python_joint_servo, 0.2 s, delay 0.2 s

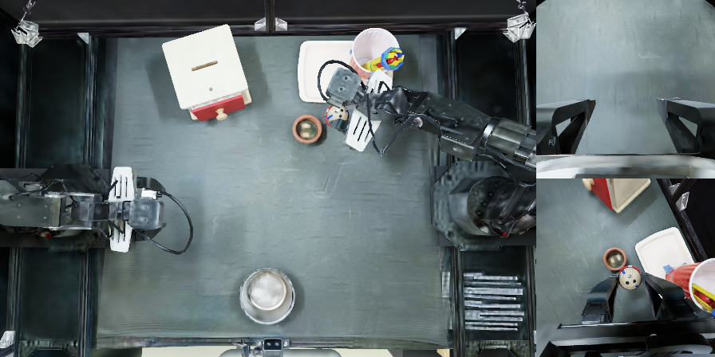R joints -34 -7 39 11 27 -17, 197 -140 110, 22 48 -85, 91 -41 0, 38. L joints -3 -38 58 4 39 -3, 0 222 123, 1 -50 -87, -100 4 -3, 61. Camera 3 -6 849, 8 1 -100, 0 -100 -1
right.servo_j([-0.597, -0.129, 0.676, 0.194, 0.477, -0.303])
right.gripper.move(0.038)
left.servo_j([-0.048, -0.658, 1.004, 0.065, 0.681, -0.048])
left.gripper.move(0.061)

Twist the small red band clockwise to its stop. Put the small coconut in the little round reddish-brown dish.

right.servo_j([-0.602, -0.128, 0.677, 0.185, 0.473, -0.291])
right.gripper.move(0.000)
left.servo_j([-0.020, -0.654, 0.932, 0.021, 0.817, -0.029])
left.gripper.move(0.063)
